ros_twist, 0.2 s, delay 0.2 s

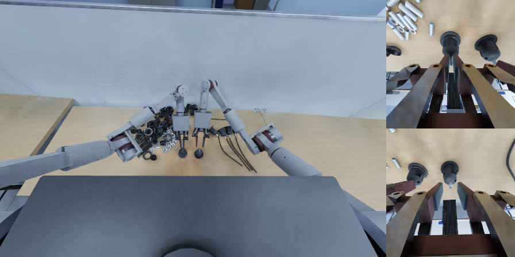R 385 -47 95, -59 5 -80, -9 -100 0, 29. L 377 53 75, -60 -2 -80, 3 -100 0, 7. Base. Head 0 60. Camera 117 -2 744, 49 -1 -87, 0 -100 1

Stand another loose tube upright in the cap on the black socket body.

right_twist: {linear: {x: 0.000, y: 0.000, z: 0.000}, angular: {x: 0.00, y: 0.00, z: 0.00}}
right_gripper: {position: 0.030}
left_twist: {linear: {x: 0.002, y: 0.001, z: 0.002}, angular: {x: 0.01, y: 0.00, z: -0.01}}
left_gripper: {position: 0.004}
cmd_vel: {linear: {x: 0.000, y: 0.000}, angular: {z: 0.00}}
head: {pan: 0.00, tilt: 0.00}
